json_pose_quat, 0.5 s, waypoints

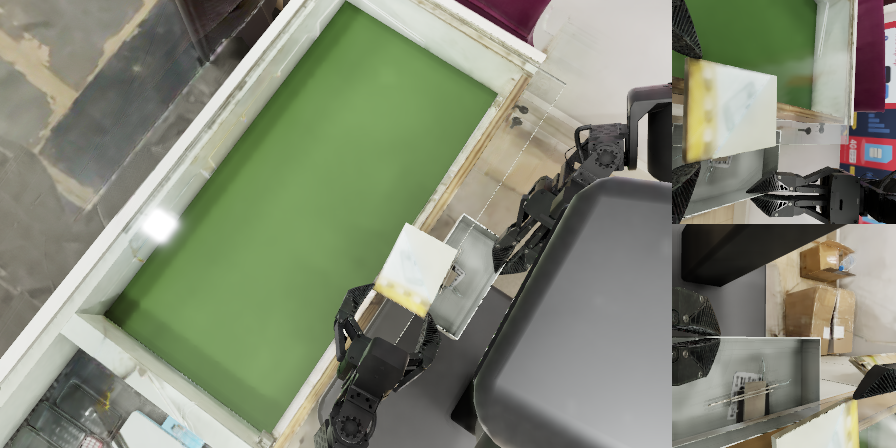R 47 -174 -33, 0 71 -70, 100 0 0, 1. L 160 -39 23, 11 -84 -53, -99 -11 -2, 89. Camera 208 72 850, 12 -17 -98, -82 -57 0
{"right": {"position": [0.047, -0.174, -0.033], "rotation": [0.271, -0.651, -0.655, -0.273], "gripper": 0.001}, "left": {"position": [0.160, -0.039, 0.023], "rotation": [0.318, 0.649, -0.584, 0.368], "gripper": 0.089}}

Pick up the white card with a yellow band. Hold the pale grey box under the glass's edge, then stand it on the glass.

{"right": {"position": [0.048, -0.174, -0.032], "rotation": [0.270, -0.651, -0.655, -0.272], "gripper": 0.000}, "left": {"position": [0.259, 0.066, 0.017], "rotation": [0.306, 0.672, -0.560, 0.375], "gripper": 0.049}}
